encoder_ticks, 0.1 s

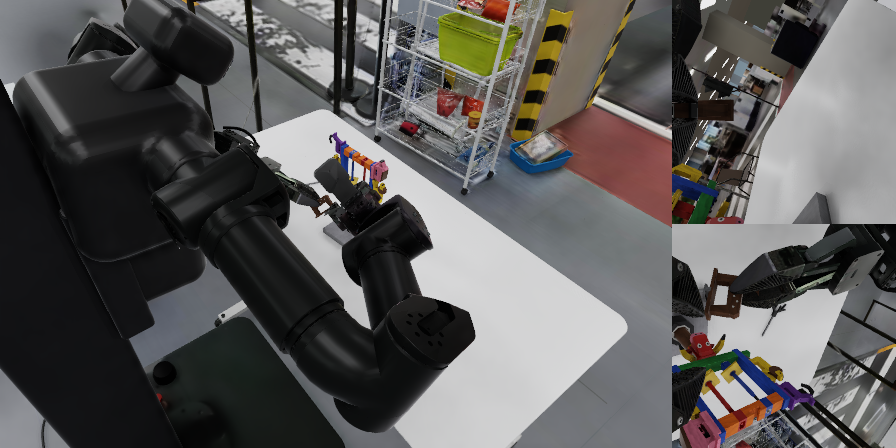R joints -15 -82 40 -141 -23 10 15, 349 -66 240, 38 80 -47, 86 -11 49, 41. L joints -49 71 -99 -130 -110 15 -2, 326 10 189, 44 -86 -25, 75 51 -43, 10. Camera -163 -689 924, 45 57 -69, 79 -61 1
1874,1120,2500,440,1782,2158,2222,41,1493,2861,925,570,794,2217,2025,10

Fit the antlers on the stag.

1652,1270,2449,463,1709,2449,2502,40,1334,2883,997,527,871,1969,2059,0
